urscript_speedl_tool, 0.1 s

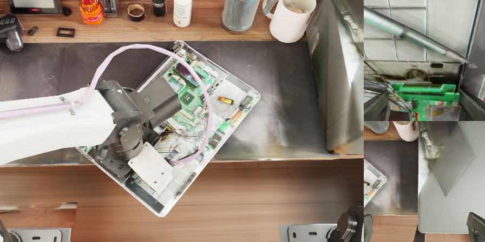R 344 423 301, -4 90 44, 100 3 3, 90. L -87 693 194, -2 100 2, -62 0 -79, 61. Camera 731, 2 93 37, 100 -2 0

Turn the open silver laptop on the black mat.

speedl(in_tool([0.000, 0.000, 0.000, 0.00, 0.00, 0.00]), a=5) # right
rq_move(0) # right
speedl(in_tool([0.066, -0.009, -0.014, 0.06, -0.02, -0.43]), a=5) # left
rq_move(196) # left
